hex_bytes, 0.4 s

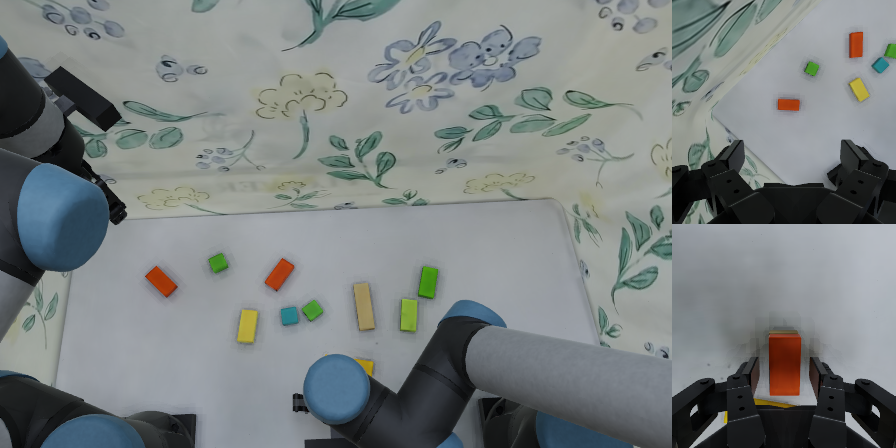R -12 892 60, 0 100 0, -100 0 -4, 45. L -334 612 304, 1 100 -3, 79 -3 -62, 85. Camera 931, -2 92 40, 100 2 0

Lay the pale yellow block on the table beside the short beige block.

80280373680080080067A800800800800800800003
